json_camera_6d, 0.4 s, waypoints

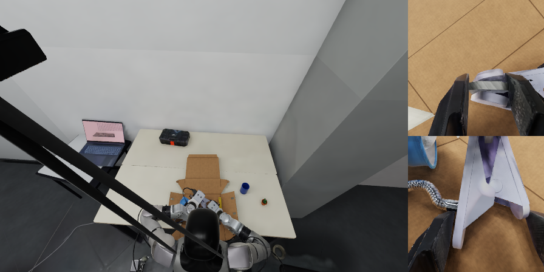R 20 440 976, -63 -14 76, 67 -60 44, 66. L -30 370 957, 34 -17 93, 79 59 -18, 33. Camera 1034, 0 -69 -72
{"right": {"position": [0.020, 0.440, 0.976], "rotation": [-0.395, -0.789, -0.471, 0.669, -0.598, 0.442], "gripper": 0.066}, "left": {"position": [-0.030, 0.370, 0.957], "rotation": [0.515, -0.790, -0.332, 0.788, 0.589, -0.180], "gripper": 0.033}}

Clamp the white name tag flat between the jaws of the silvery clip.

{"right": {"position": [0.020, 0.441, 0.978], "rotation": [-0.469, -0.727, -0.502, 0.575, -0.682, 0.451], "gripper": 0.082}, "left": {"position": [-0.032, 0.374, 0.954], "rotation": [0.434, -0.832, -0.344, 0.854, 0.502, -0.135], "gripper": 0.000}}
